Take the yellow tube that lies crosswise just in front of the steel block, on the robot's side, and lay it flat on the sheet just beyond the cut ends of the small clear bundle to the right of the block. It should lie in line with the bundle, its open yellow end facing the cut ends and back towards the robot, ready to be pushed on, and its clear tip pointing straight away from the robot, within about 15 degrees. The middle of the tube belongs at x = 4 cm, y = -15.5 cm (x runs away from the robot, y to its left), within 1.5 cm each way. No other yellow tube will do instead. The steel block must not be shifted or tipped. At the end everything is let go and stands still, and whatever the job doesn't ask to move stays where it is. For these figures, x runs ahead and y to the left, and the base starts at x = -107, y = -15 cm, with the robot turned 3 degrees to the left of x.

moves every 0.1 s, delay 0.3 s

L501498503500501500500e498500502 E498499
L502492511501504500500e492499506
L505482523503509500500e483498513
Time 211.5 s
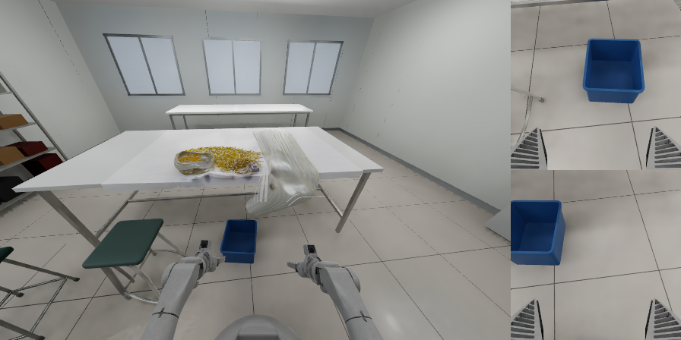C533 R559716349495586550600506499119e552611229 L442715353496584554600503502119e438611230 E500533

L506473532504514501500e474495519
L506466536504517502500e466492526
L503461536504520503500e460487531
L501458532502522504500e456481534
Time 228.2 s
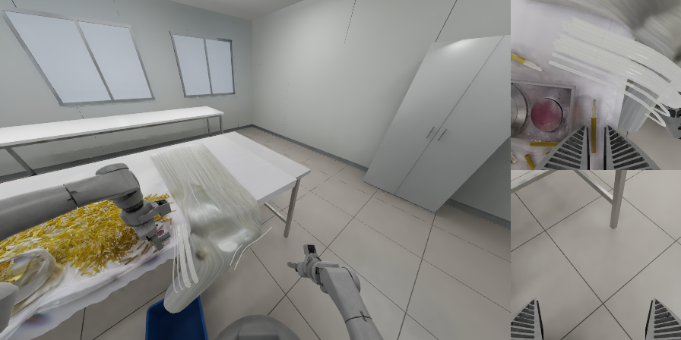C533 R559716349495586550600506499119e552611229 L396664339500600500577500436017e382542269 E500533

L498502503
L498502503
L499502502
L499502502
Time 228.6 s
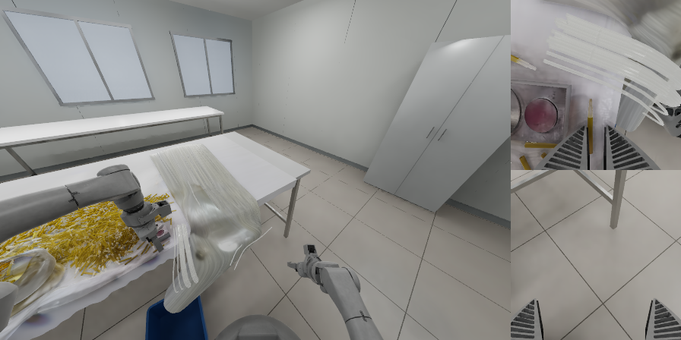C533 R559716349495586550600506499119e552611229 L397665339500600500576500436017e382542269 E500533

L498503501
L498501502
L499500502
L499500502
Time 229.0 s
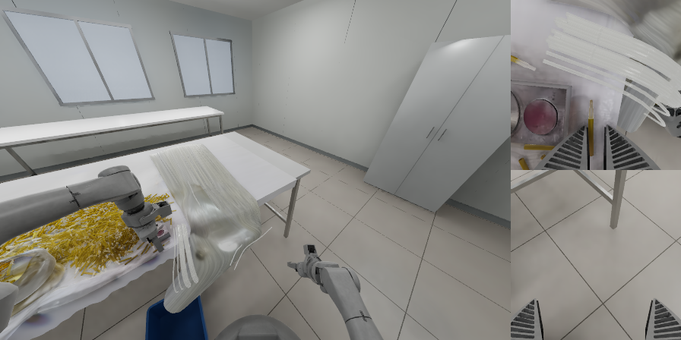C533 R559716349495586550600506499119e552611229 L396666339500600500576500436017e383543269 E500533

L499500502
L499500502
L499500502
L499500502
L499500502
L499500502
L499500502
L499500502
L499500502
L499500502
L499500502
L499501502501500500495
L499501502501500500495
L500501501500500500495
L501501500500500500495
L501498500500500500495
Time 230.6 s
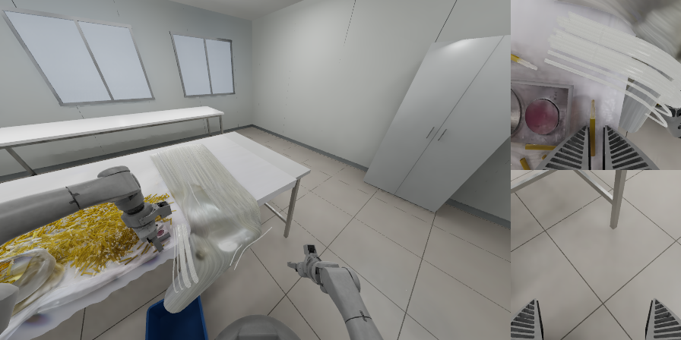C533 R559716349495586550600506499119e552611229 L396666339500600500577500436013e383543269 E500533

L502495499500500499495
L501489500500498500495
L500484501500497500500
L500486502
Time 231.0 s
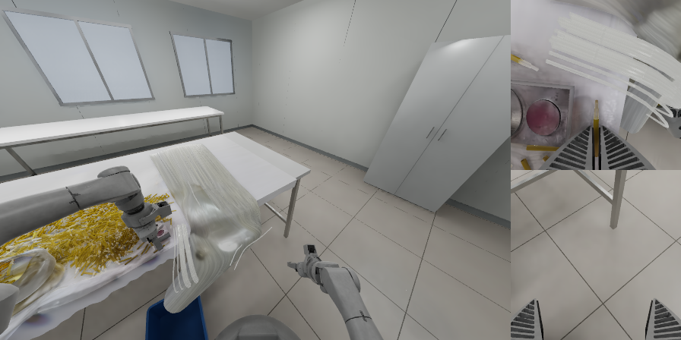C533 R559716349495586550600506499119e552611229 L396666339500600500577500436005e383543269 E500533

L499486503501493500508
L499485503501489500500
L494473516503487502500e501458513
L493466525505484502500e503460512
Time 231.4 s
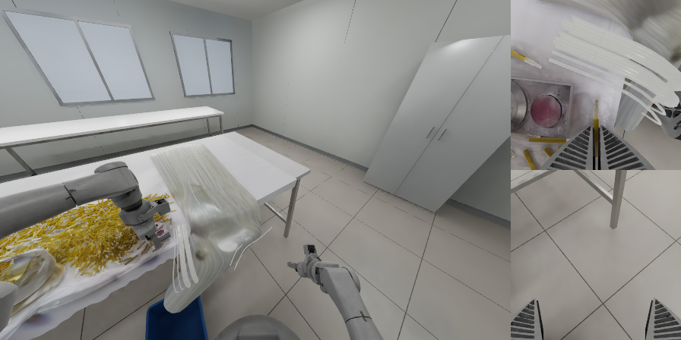C533 R559716349495586550600506499119e552611229 L398664335502600497579497439004e382539270 E500533

L495465528506482501500e504465510
L494471527506488501500
L496480525505496501500
L500494508
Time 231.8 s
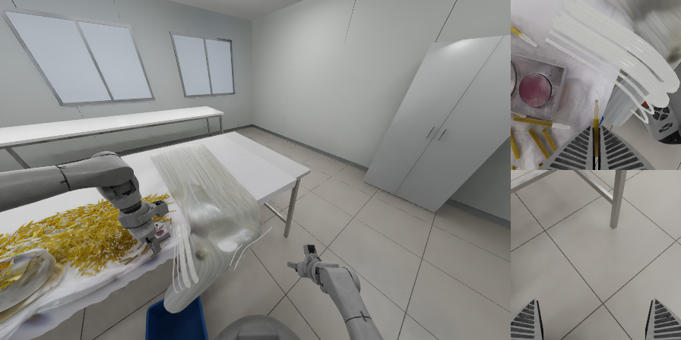C533 R559716349495586550600506499119e552611229 L397660333501600496590497456004e383529274 E500533

L499498502
L499498501
L499498501
hold
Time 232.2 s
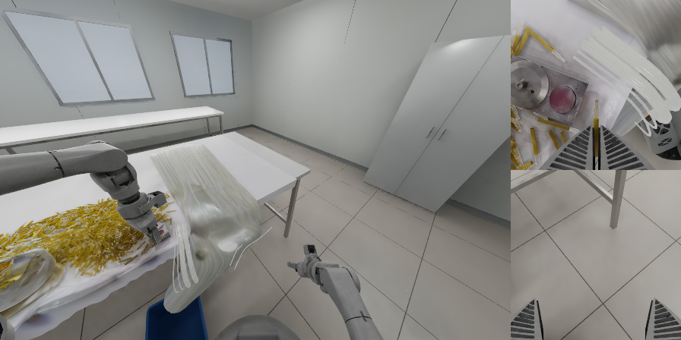C533 R559716349495586550600506499119e552611229 L396655339501600500591499459004e384525275 E500533

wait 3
L500500506500496500500
L501500511500491500500
L501500515501489500500
L500500515500489500500
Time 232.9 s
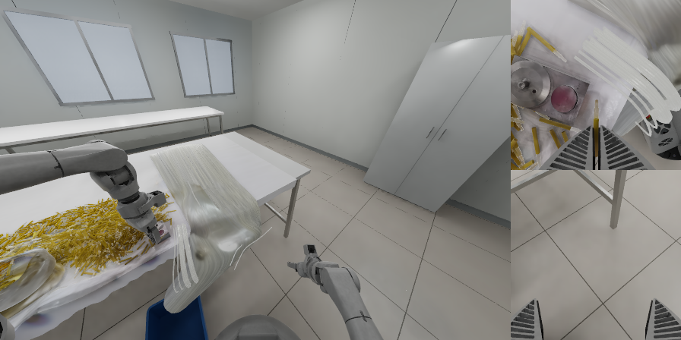C533 R559716349495586550600506499119e552611229 L396655340500600500592500460005e384525276 E500533

L501501516500489500500
L501502510500494501500
L501502510501494501500e507492512
L502502513500490500500e509491514
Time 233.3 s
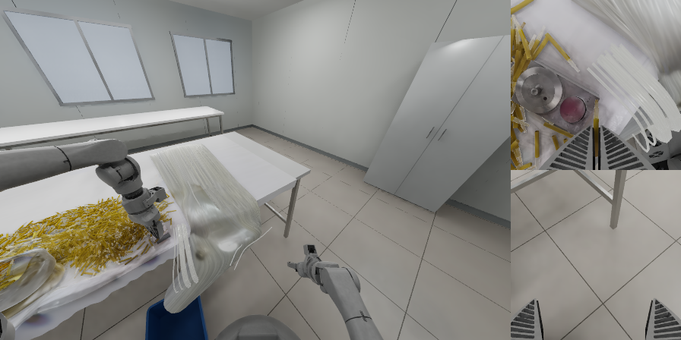C533 R559716349495586550600506499119e552611229 L396654345501600500597500477005e386524281 E500533

L501491528503489500500
L501497516502493500500
L500501511501493500500
L500501513500490500500e511494514
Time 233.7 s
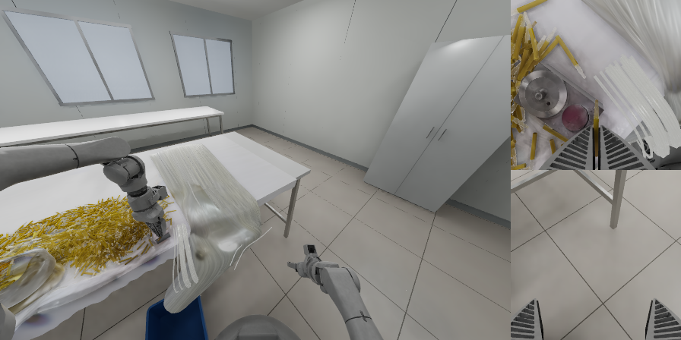C533 R559716349495586550600506499119e552611229 L396655348500600500599500487005e389523286 E500533

L500500516500489500500e513493517
L501494519502493501500
L501498515501493501500
L501501514501490500500
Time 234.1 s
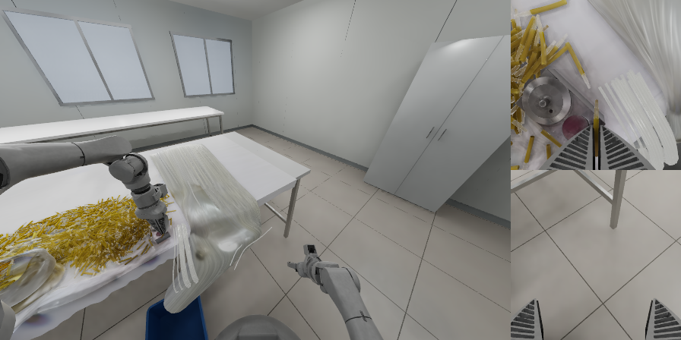C533 R559716349495586550600506499119e552611229 L397655352500600499600500501005e393522290 E500533

L500501516501489500500
L499502510500493501500e510497510
L499503509500493501500e511498512
L502498517501491500500
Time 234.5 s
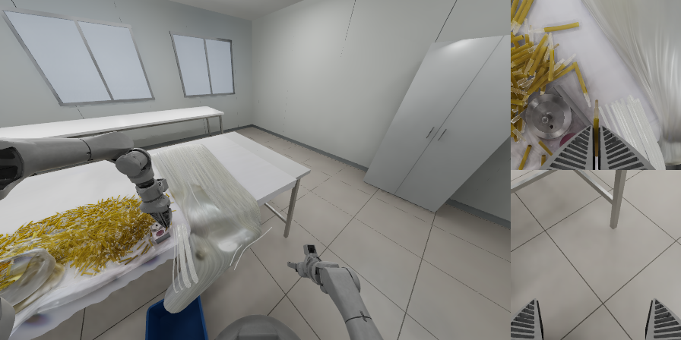C533 R559716349495586550600506499119e552611229 L397654358500600501599500514005e396521295 E500533

L500499519501489500500
L500502511500493501500
L499505508500493501500
L500506510500491500500
